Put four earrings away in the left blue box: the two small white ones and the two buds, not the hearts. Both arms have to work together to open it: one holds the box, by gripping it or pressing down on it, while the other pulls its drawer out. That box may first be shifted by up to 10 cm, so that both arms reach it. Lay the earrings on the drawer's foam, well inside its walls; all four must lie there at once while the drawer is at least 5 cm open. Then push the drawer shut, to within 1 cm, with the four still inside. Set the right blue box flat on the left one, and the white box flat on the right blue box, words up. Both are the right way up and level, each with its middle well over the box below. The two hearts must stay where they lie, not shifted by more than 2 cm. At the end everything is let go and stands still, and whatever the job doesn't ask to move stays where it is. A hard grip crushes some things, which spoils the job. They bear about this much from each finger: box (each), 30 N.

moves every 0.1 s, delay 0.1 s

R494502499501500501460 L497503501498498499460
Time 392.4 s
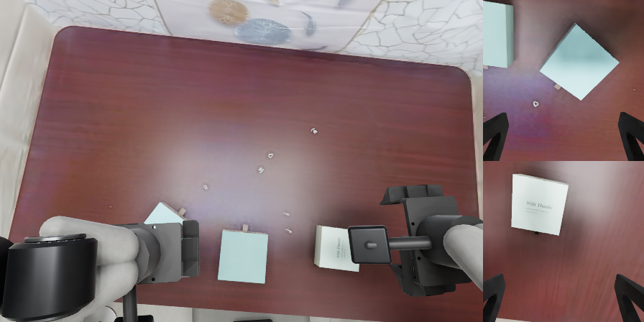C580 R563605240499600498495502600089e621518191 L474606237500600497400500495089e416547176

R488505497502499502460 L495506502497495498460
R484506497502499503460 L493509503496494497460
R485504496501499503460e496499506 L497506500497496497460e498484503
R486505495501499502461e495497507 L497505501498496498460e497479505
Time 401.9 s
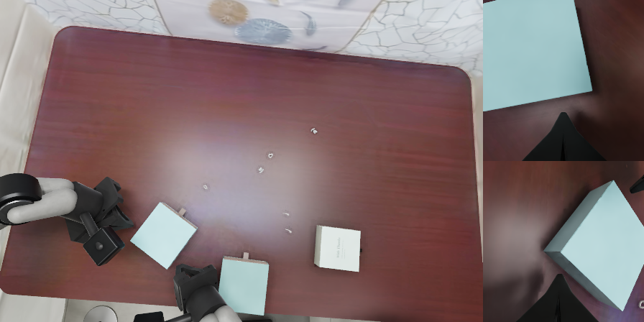C580 R475640224448575542494448585000e578583199 L453639242541585468428509432000e424553189

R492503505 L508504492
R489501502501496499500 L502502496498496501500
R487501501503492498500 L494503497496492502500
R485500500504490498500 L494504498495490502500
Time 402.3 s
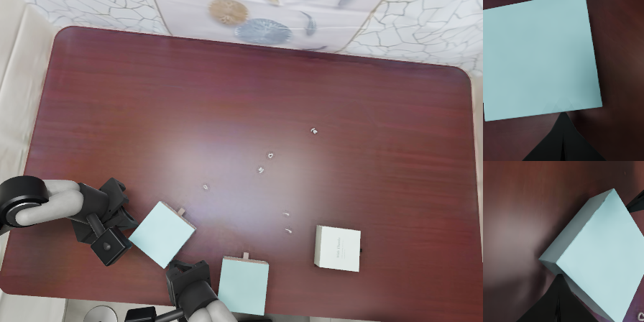C580 R471641224447575540490448585000e575583199 L454639243542585469431508428000e424552188

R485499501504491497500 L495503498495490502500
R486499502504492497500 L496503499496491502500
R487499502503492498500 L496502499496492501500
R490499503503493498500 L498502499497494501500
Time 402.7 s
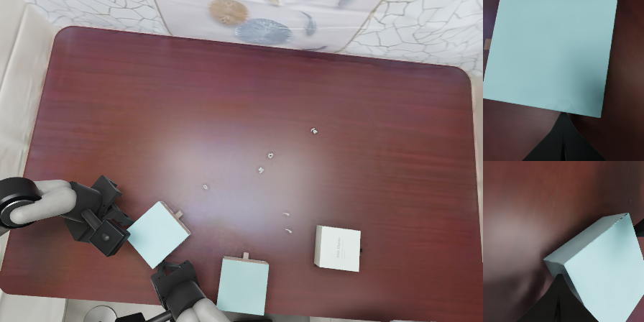C580 R465641223444574537479445581000e571581203 L452640245544585472441504419000e423551187

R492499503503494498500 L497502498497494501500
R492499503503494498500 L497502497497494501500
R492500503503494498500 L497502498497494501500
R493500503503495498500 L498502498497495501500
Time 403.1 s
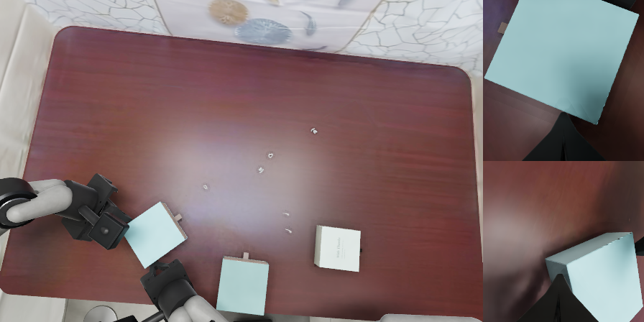C580 R462641223443574535472443577000e569579206 L450640246545585473448501415000e422550187

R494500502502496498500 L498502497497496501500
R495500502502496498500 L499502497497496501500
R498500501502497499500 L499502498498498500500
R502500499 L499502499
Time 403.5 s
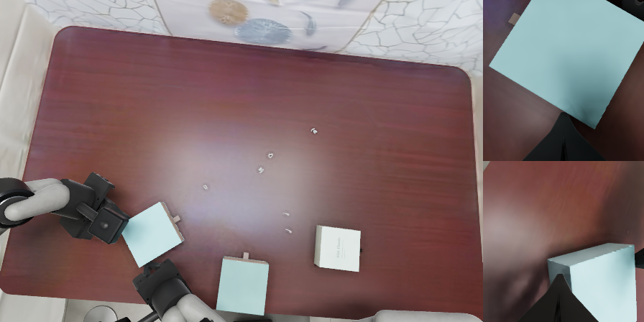C580 R460641223442574533468441574000e567578207 L449640246546585474452499412000e422550187

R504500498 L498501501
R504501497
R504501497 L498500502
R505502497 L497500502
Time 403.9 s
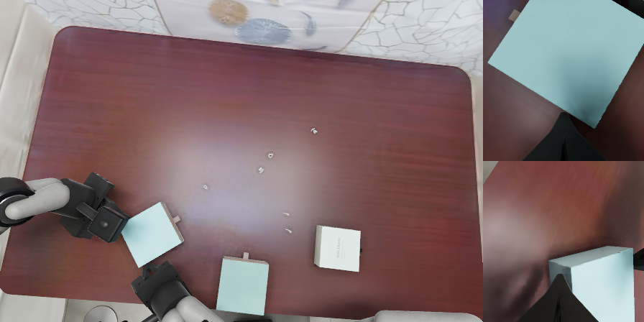C580 R460640222441574533467441574000e567578207 L449641246546585473452498412000e423551188

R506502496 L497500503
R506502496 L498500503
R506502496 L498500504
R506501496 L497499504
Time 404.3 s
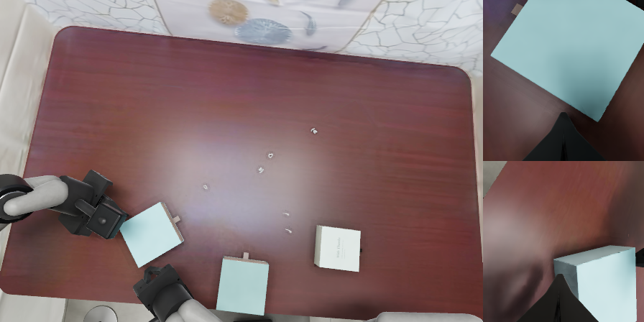C580 R461640221441574533467441573000e568578207 L448641248546584473453498412000e423552188

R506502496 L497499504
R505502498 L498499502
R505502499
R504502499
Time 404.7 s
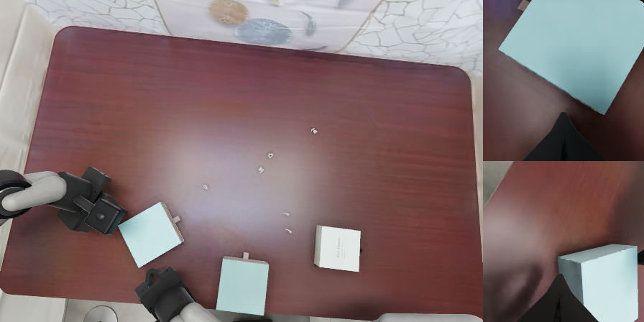C580 R461640220441574533467440573000e568578207 L448641249547584473453498412000e424552189

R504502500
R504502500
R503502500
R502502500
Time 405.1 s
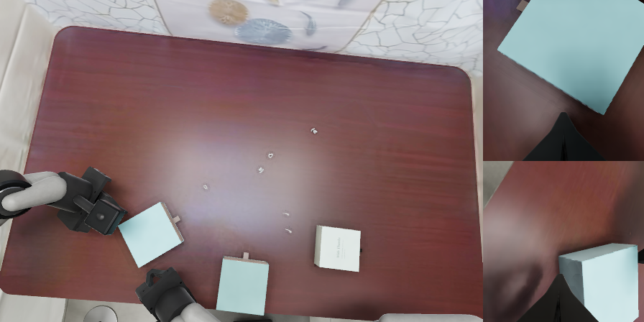C580 R462641220442574534467441573000e569578207 L448641249546584473453498412000e424552189

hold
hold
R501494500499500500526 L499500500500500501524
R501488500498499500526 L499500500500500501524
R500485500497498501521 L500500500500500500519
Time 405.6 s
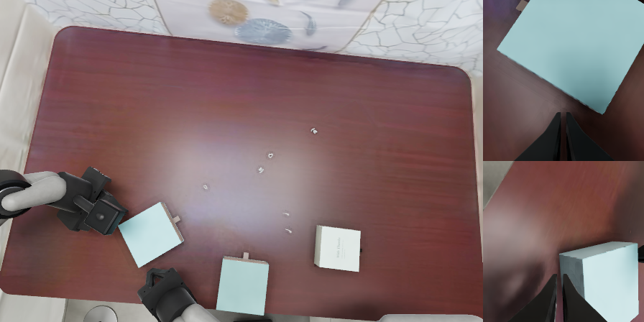C580 R462638220441574533467441573022e569577207 L448641249546584473453498412020e424552189

R501486501497498500500
R501492501
R503486507496498501500 L501487499503501497500
R507481513494496502500 L501475498505503494500
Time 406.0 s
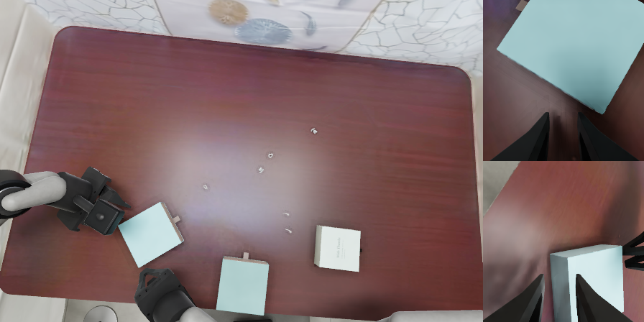C580 R463634219440575528465444575025e572574210 L448640249547584473452499412023e423551189

R508484519495496503500 L501477496505503494500
R508495517496497502500 L502489494504502495500
R508502512496497501500 L506496492503502495500
R508501513496497501500 L507496491503502495500
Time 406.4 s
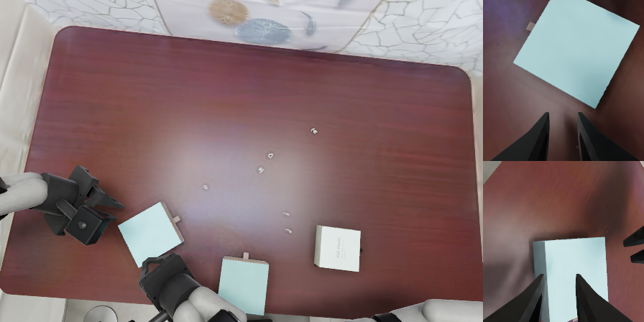C580 R465630225436574521463447576025e577570213 L448632249551583478449509415023e421547186

R507499516496497501500 L506497489502502495500
R507500515497498501500 L506497490502502495500
R507502514497498501500 L506500490502502496500
R508502514496498501500 L508502488503502496500
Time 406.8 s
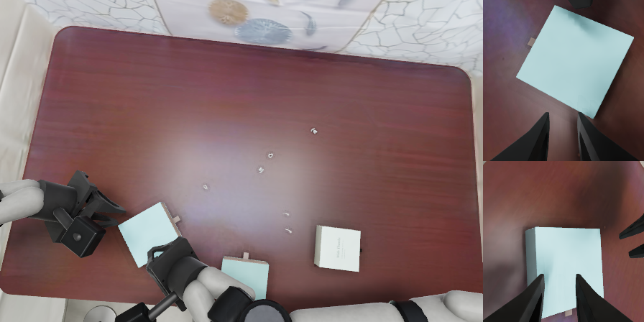C580 R467629230434574516461449577025e581567214 L450630247555581480447516417023e420546184

R509502516496498501500 L509504486502502495500
R508501515496498501500 L507504485502502496500
R508502515496498501500 L507504486502502496500
R507501515497497501500 L507503487502503496500
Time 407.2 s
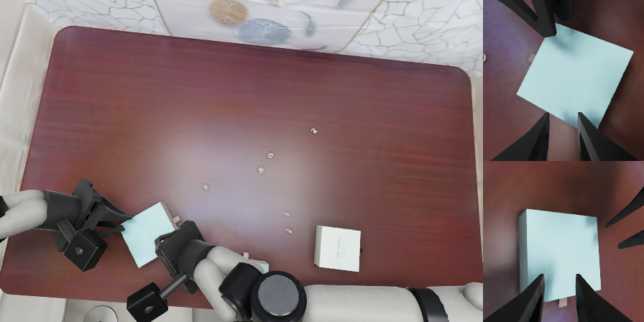C580 R469630235433573510460452578025e583565214 L453630243559579483446522419023e419546182

R507501515497497501500 L507504488502502496500
R507502514496498502500 L507504488502502496500
R507503514496498502500 L506504489502502496500
R507505513496498501500 L505504490502502496500
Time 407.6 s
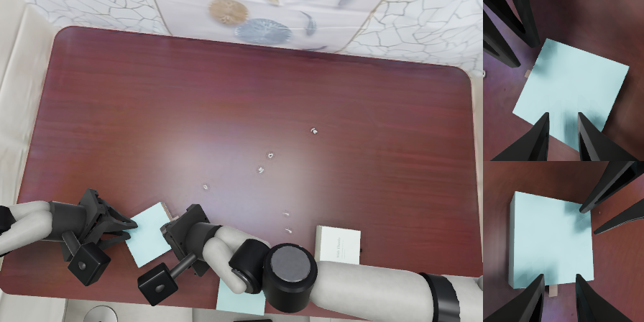C580 R472631241431572505458454578025e585564215 L456631239562577483445527421023e418546181

R506504511496498501500 L506503492502501496500
R505502510497498502500 L505503492502501497500
R503501507498498501500 L503502494
R503505504 L501503496
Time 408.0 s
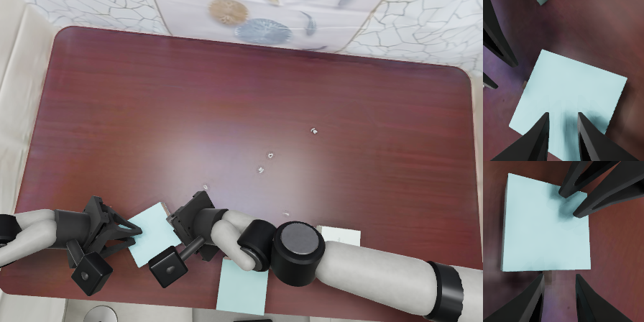C580 R474632244430572501456456579025e585564215 L458632237564575484445531423023e418547180

R500506502498499501500 L501503498
R500505503 L501503498
R499505502498499501500 L501503498
R497504500498498502500 L501503498
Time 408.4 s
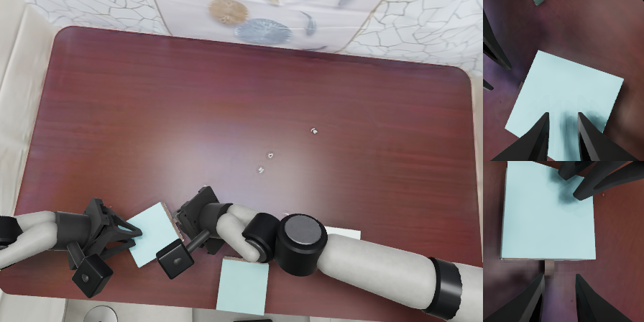C580 R475635245430572499456457579025e585564215 L457633237564575484444531423023e418547180

R497503502 L502503499501500498500
R498503502 L502503498
R498502501498499501500 L501504498
R498503501 L501504498
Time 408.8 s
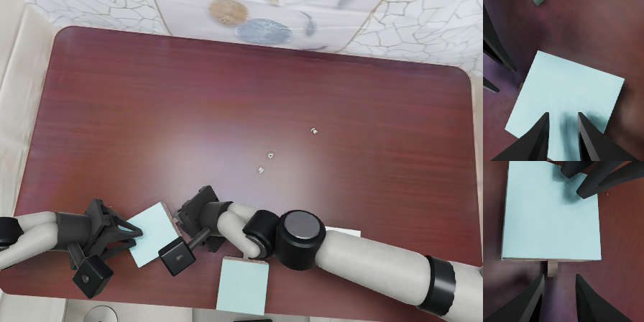C580 R475637245430571497455458579025e584565214 L457633237564575485444532424023e418548180

R498503502 L501503499
R498503501498499501500 L502503499
R498501501 L501503498
R498499502 L501504498
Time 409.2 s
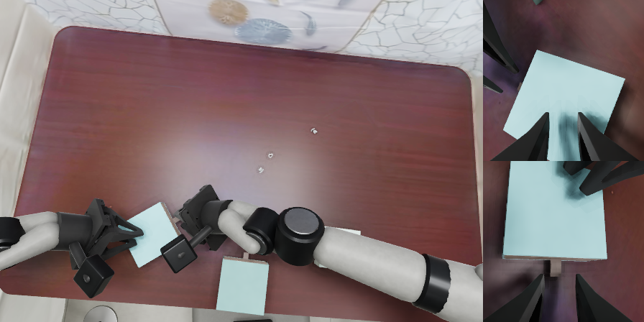C580 R475639246430571496455460580025e584566214 L458634237564575485444533424023e419549180

R497498500 L501506498
R497498500 L501506498
R498499500 L502506498
L501505498
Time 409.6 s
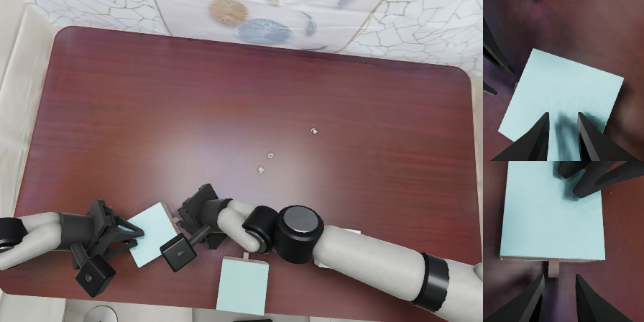C580 R475638246429571496455460579025e583566214 L457636236564575485444532424023e419549180

L501503499
L501503498
L501503498
L501503498
L501503498
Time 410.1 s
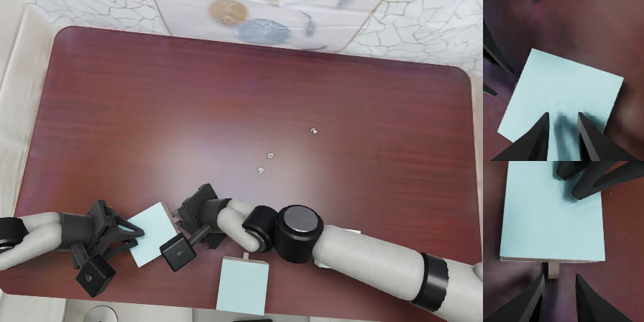C580 R475638246429570496455460580025e583566214 L457636237565575485444533424023e419550180

L501503498
L501503498
L502503498
R498503500 L502503498
R496506500 L501503498
R495507499 L501502498
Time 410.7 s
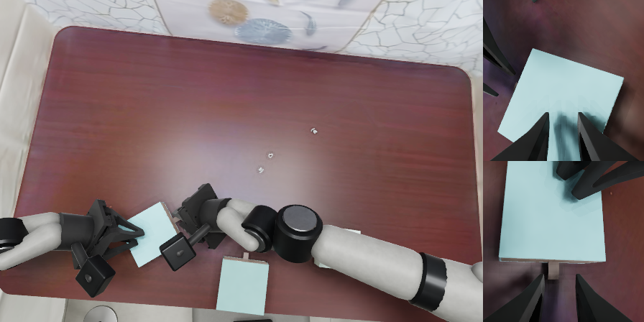C580 R474640246429571495455460580025e582567214 L457636237565574485444534424023e419550180

R495504499 L501502498
R497503500 L501503498
R498504500 L501503498
R499505500 L502502498
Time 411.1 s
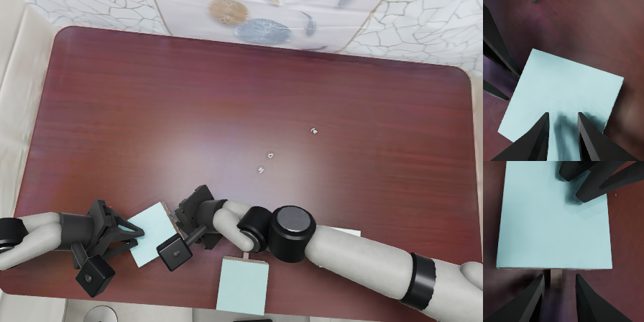C580 R473642245429571495454460580025e581568214 L457636237565574485444534424023e419550180

R499505500 L502502498
R498504500 L501502498
R499503501 L501503498
L501502498
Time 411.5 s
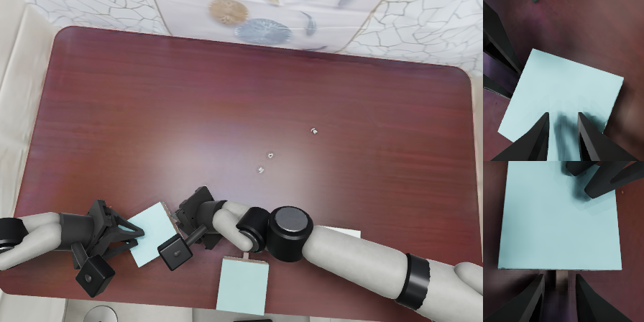C580 R473644245430571494454461580025e580569214 L457636237565574485444534424023e419550180

R499499502 L501503498
R499499502 L501503498
R500499502 L502503498
L502503498
L502503497
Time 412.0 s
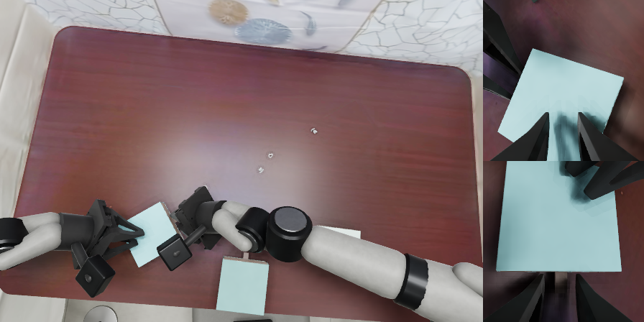C580 R472643245429571495455460580025e580569214 L457636237565574485444534424023e419550180

L501503497
L501502498
R500500500500500500483 L501503498
R500500500500500500483 L501503498
R500500500500500500491 L501502498
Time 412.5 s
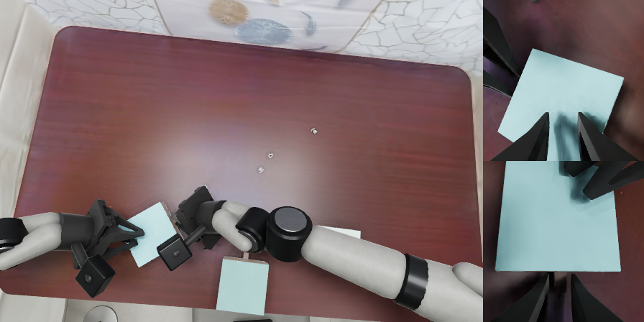C580 R472643245429570495455460580009e580569214 L457636237565574485444534424023e419550180

L501503497
L501503498
L501502498
R510500505 L501503497
R519500510 L502503497
R524500513 L501502498
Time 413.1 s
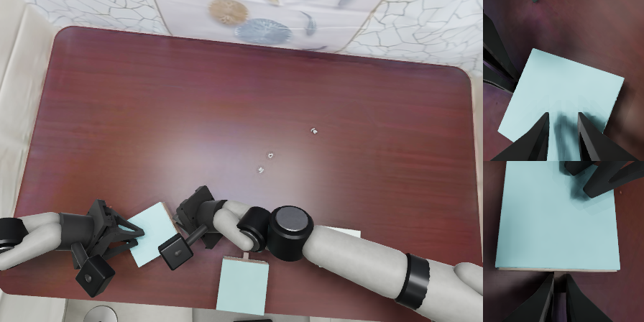C580 R475643246429570495455459579009e581569214 L458636237565574485444534424023e419550180

R523501512 L501502498
R519501510 L501502498
R512501507 L501502498
R511501506 L500502499
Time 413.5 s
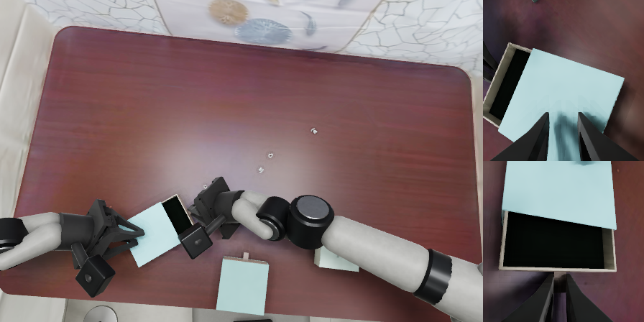C580 R481643250429570495455459579009e584567214 L458636237565574485444534424023e419550180

R511501506 L500502499
R512501506 L500502499
R510501505 L500502499
R508501504 L500502499
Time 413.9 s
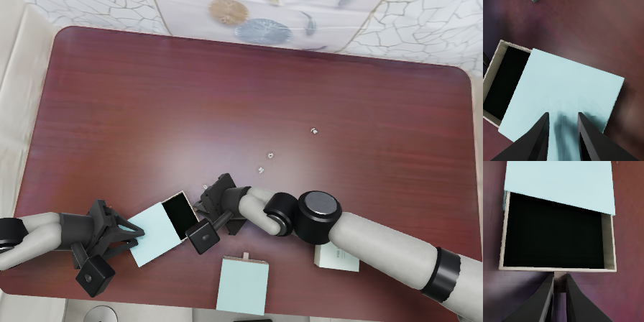C580 R484643251429570495455459579009e586566214 L458636237565574485444534424023e419550180

R508501504 L501502499
R508501504 L501502498
R508501505 L501502498
R507501504 L500502499
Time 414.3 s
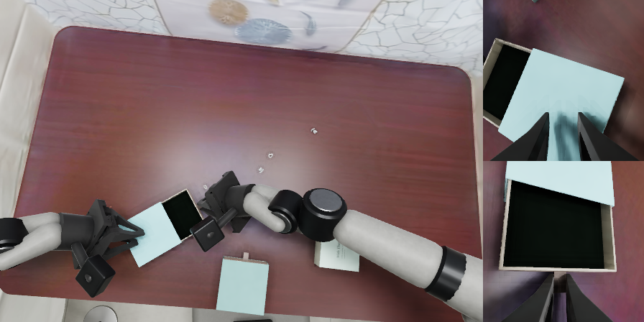C580 R486643253429570495455459579009e586566214 L458636237565574485445534424023e419550180

R505501503 L500502499
R504501502 L500502499
R504501502 L501502499
R504501502 L501502499
R503501502 L501502499
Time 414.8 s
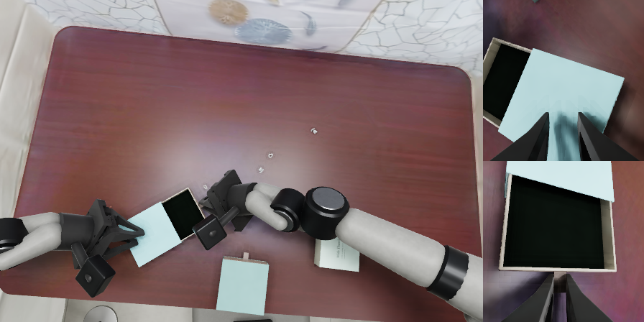C580 R486643253429570495455459579009e587565214 L458636237565574485445534424023e419550180

R502501501 L501502499
R502501501 L501502499
L501502499
R501500501500500500515 L501502499
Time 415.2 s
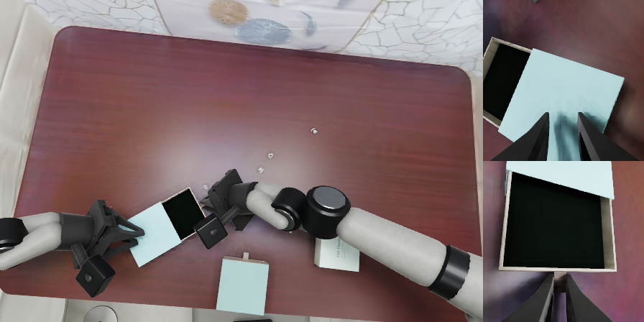C580 R487643253429570495455459579009e587565214 L458636237565574485445534424023e419550180

R501500501500500500515 L501502499
R500500499500500500511 L501502499
R498499498 L501502499
R498499498 L501502499
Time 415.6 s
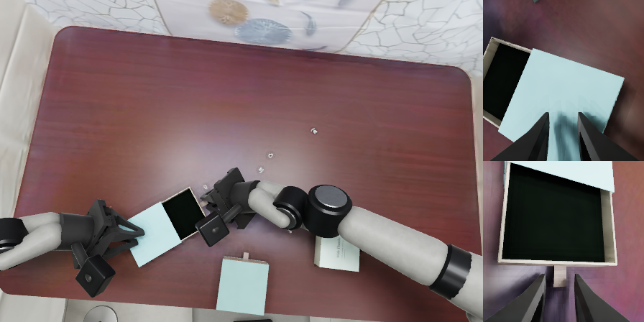C580 R487644254429571496455460580023e588564214 L458636237565574485445534424023e419550179

R498499498 L501502499
R503490501 L500493499
R508480504500500499500 L499485499
R513484508501500495500 L495488497500498502500
R516495508501501490500 L489493498501496503500
R516501505499501489500 L488496497501495503500
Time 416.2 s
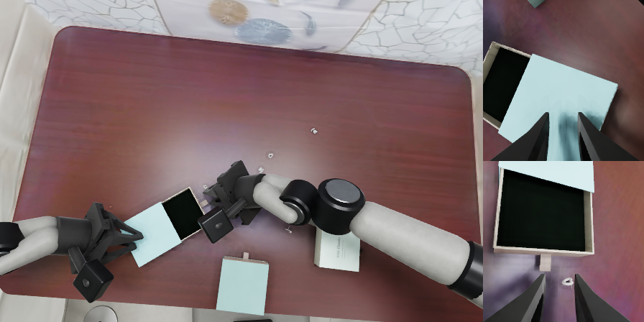C580 R491638257433574497453461580023e590560215 L456633236565575487446533422023e417546178

R512500503499501491500 L489498494500496504500
R512499506500501491500 L489501491500495504500
R512500504500501491500 L487501492501494504500
R512500504500501491500 L485502491501494504500
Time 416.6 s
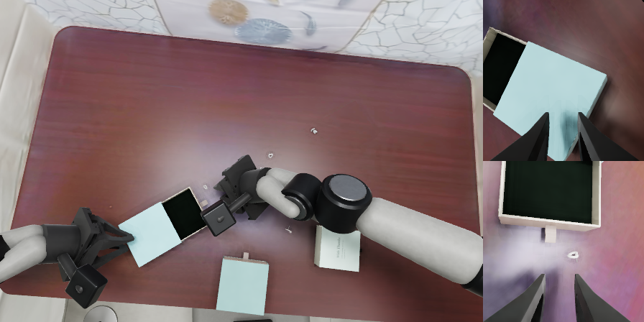C580 R496638259443582497450468580023e591556217 L452633234561579493451531419023e416540176

R512500505500501491500 L486502490501494504500
R510501504500501493500 L488501492500495503500
R510501504500501493500 L488501492500496504500
R510501504499501492500 L487501493501495504500
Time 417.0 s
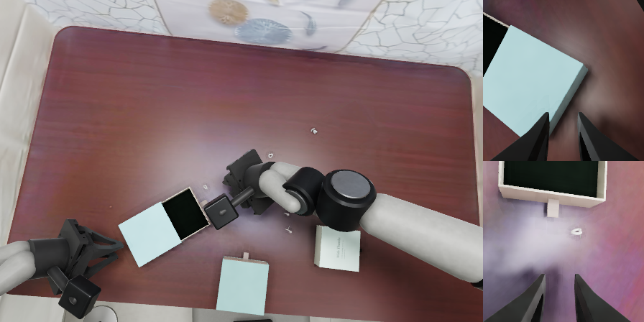C580 R501638262452588499449473581023e591553218 L447634231558582498455529415023e415535174

R511500505500501491500 L487501491501494504500
R510499506500501491500 L486501491500494504500
R508500503500500493500 L488500493500495503500
R509500504500500492500 L493499497500497502500
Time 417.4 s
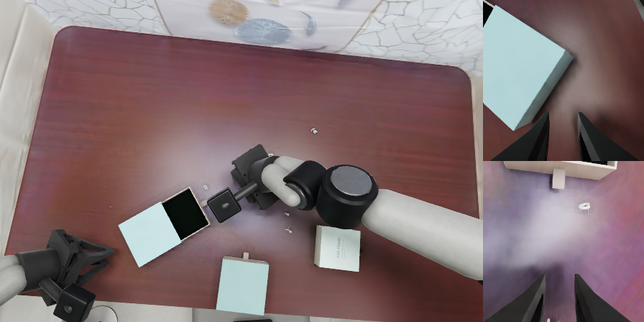C580 R505638264462592499447479582023e590550220 L443635228553585503461528412023e414530172

R512501505500501491500 L498499498
R512501507500501491500 L501498499
R511501507501501491500
R509501505501501492500
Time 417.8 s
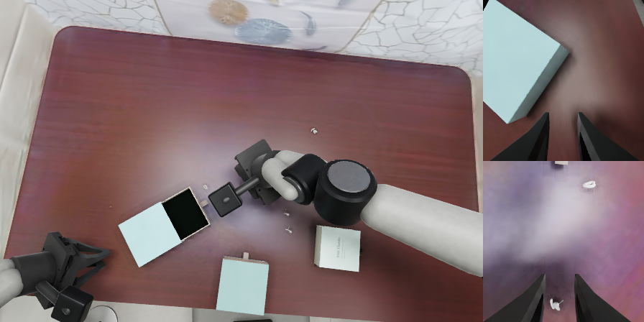C580 R510638266473596499447486583023e588547221 L442635227553585503461527412023e414529172

R507500504500500494500
R508500505500500494500
R509502505500501493500
R508502503501501494500
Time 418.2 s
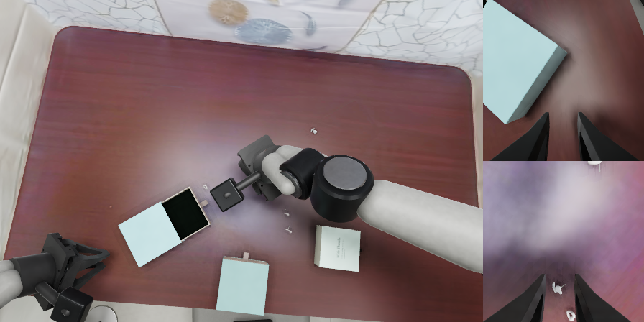C580 R513638268481598499447490584023e587546222 L442635227553585503461527412023e414529172

R506501503501500495500
R506501503500500495500
R505500504500500495500
R505500503501500496500
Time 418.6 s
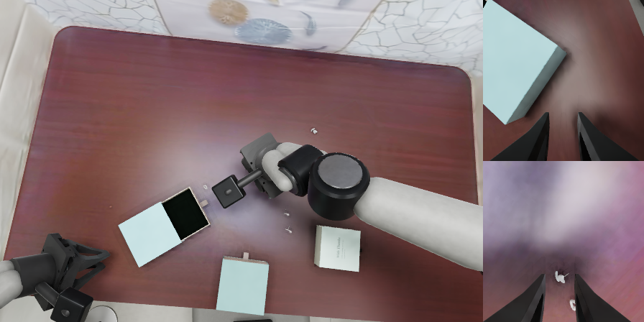C580 R515638269486599499447493584023e585545223 L442635227553585503461527412023e414529172

R505501502501500496500
R505502502500501496500
R504502502500500496500
R504502503501500496500
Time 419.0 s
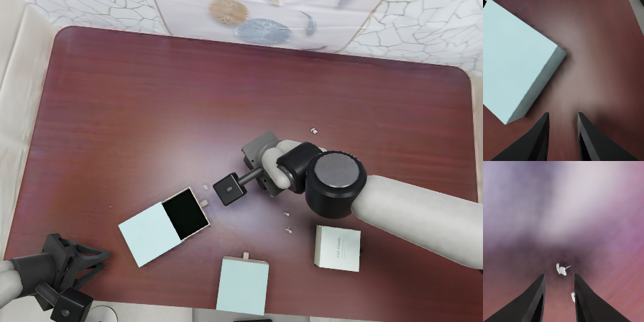C580 R517638270490600499447496585023e584544223 L442635227553585503461527412023e414529172

R505503503501500495500
R505503502500501495500
R504503502500501495500
R504503502500500496500
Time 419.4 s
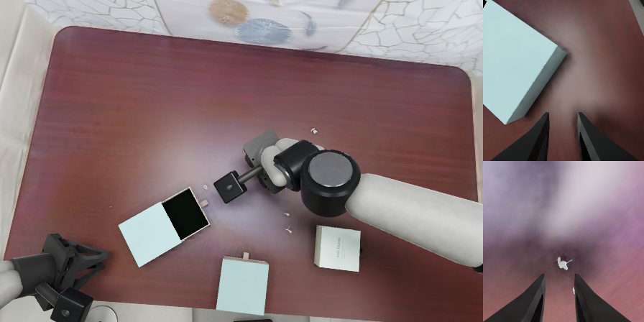C580 R518639271496600499448498585023e583544224 L442635227553585503461527412023e414529172

R504503502501500496500
R503502501
hold
hold
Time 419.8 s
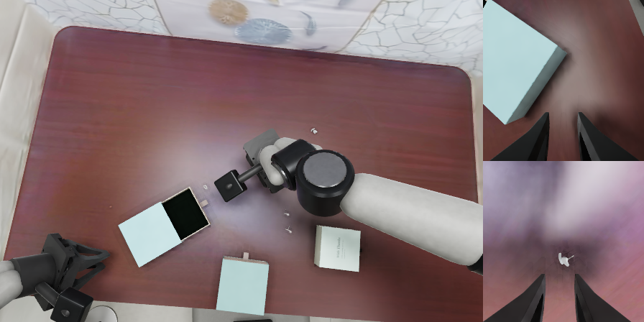C580 R519640271499600500448499585023e581544224 L442635227553585503461527412023e414529172

hold
hold
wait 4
R500502501
R499504501
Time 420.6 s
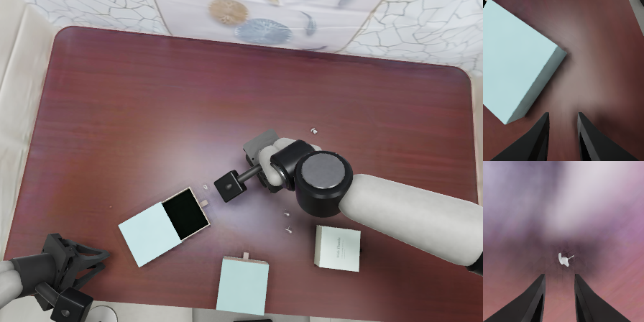C580 R519640271500600500448499585023e581544225 L442635227553585503461527412023e414529172

R498505500
R496505499
R496506498
R496507498
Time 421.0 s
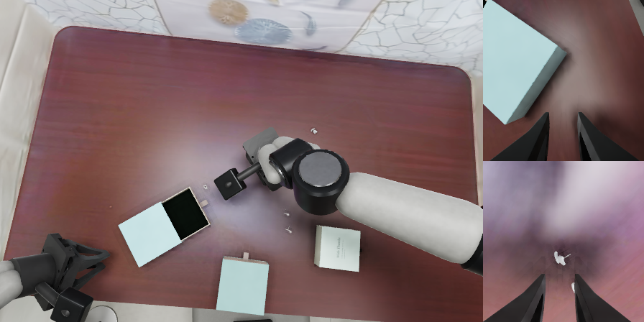C580 R519641272501600501448500585023e580544225 L442635227553585503461527412023e414529172

R497506499
R497506499
R496505499
R495506499
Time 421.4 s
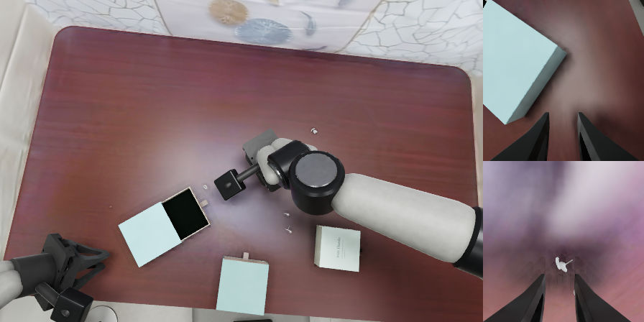C580 R520643272501600501448500586023e579546225 L442635227553585503461527412023e414529172

R496506499
R496505499
R497504500
R496503500
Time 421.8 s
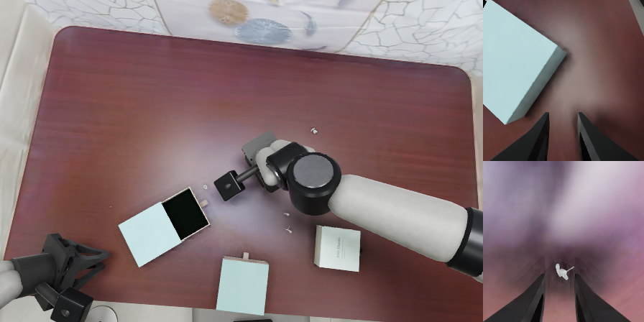C580 R520645272501600500448500586023e579547225 L442635227553585503461527412023e414529172

R496503499
R497503499
R497503500
R497503500
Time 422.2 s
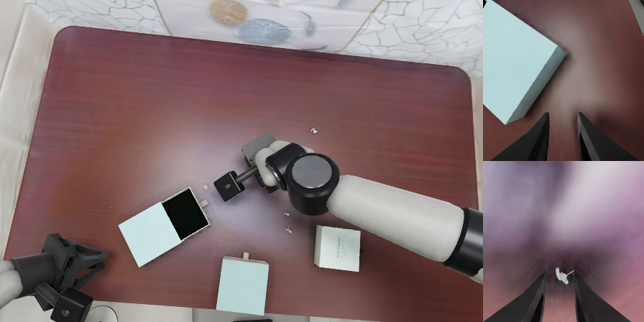C580 R520646272501600500448500586023e578547224 L442635227553585503461527412023e414529172

R496503500
R496503499
R496503499
R500500500500500500500
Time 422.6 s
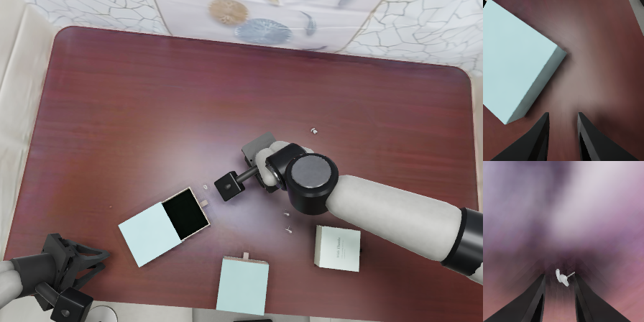C580 R520646272502600500448500586023e578548224 L442635227553585503461527412023e414529172

hold
R499499500
R499498500
R499498499
R499499499
R499499499
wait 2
R500499499500500501477
R500499500500500500477
